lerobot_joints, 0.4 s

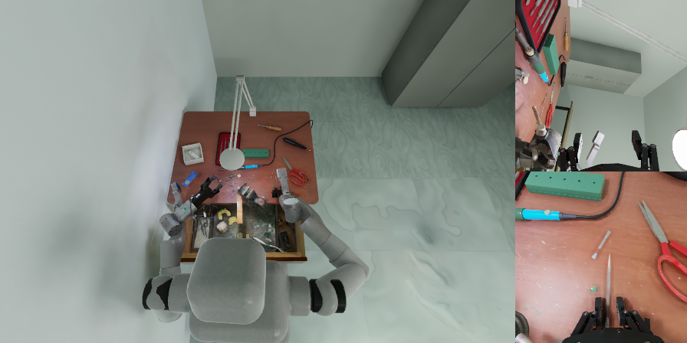R joints 18 37 -41 -114 79 46 -54, 458 -143 16, 65 14 -75, 21 -98 -1, 21. L joints 14 11 -13 -115 -137 42 29, 430 142 165, 73 -68 4, 14 20 97, 69. Camera 25 -49 1140, 43 1 -90, 1 -100 -1
{"right_j1.pos": 18.3, "right_j2.pos": 36.6, "right_j3.pos": -40.6, "right_j4.pos": -113.9, "right_j5.pos": 79.3, "right_j6.pos": 45.9, "right_j7.pos": -54.4, "right_grip.pos": 29, "left_j1.pos": 14.2, "left_j2.pos": 11.3, "left_j3.pos": -12.5, "left_j4.pos": -115.1, "left_j5.pos": -136.8, "left_j6.pos": 41.8, "left_j7.pos": 29.2, "left_grip.pos": 98}

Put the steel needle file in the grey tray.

{"right_j1.pos": 18.0, "right_j2.pos": 36.3, "right_j3.pos": -41.3, "right_j4.pos": -113.0, "right_j5.pos": 78.0, "right_j6.pos": 44.8, "right_j7.pos": -53.8, "right_grip.pos": 13, "left_j1.pos": 14.2, "left_j2.pos": 11.3, "left_j3.pos": -12.5, "left_j4.pos": -115.1, "left_j5.pos": -136.8, "left_j6.pos": 41.8, "left_j7.pos": 29.2, "left_grip.pos": 100}
